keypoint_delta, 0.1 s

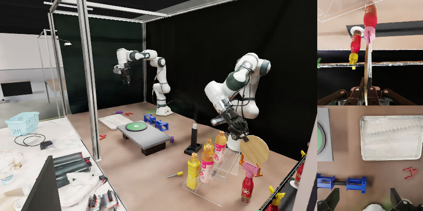R -328 306 1812, 10 99 12, -61 -3 79, 87. L 436 407 804, 42 66 -62, 81 2 58, 6. Camera 755, 0 28 96, 100 0 0

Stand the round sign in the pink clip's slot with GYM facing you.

R500500500497500504503500497 L499504498496499495506499502
